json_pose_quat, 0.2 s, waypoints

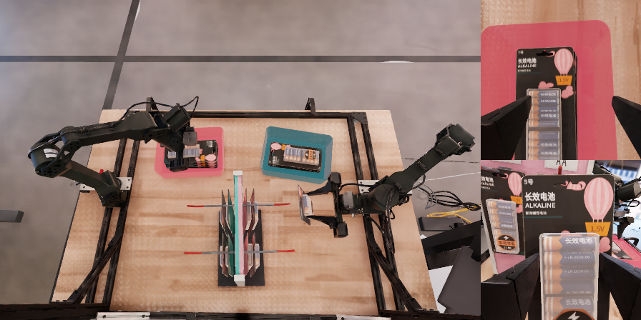R -77 -190 223, -1 100 -10, 99 3 12, 56. L 144 185 113, 8 -41 -91, -100 -4 -6, 79. Camera -312 -7 1026, 42 2 -91, 1 -100 -1
{"right": {"position": [-0.077, -0.190, 0.223], "rotation": [0.450, -0.487, -0.557, -0.500], "gripper": 0.056}, "left": {"position": [0.144, 0.185, 0.113], "rotation": [0.122, 0.700, -0.682, 0.173], "gripper": 0.079}}

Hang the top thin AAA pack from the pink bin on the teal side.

{"right": {"position": [-0.083, -0.189, 0.227], "rotation": [0.468, -0.484, -0.544, -0.501], "gripper": 0.015}, "left": {"position": [0.152, 0.188, 0.109], "rotation": [0.111, 0.703, -0.685, 0.155]}}
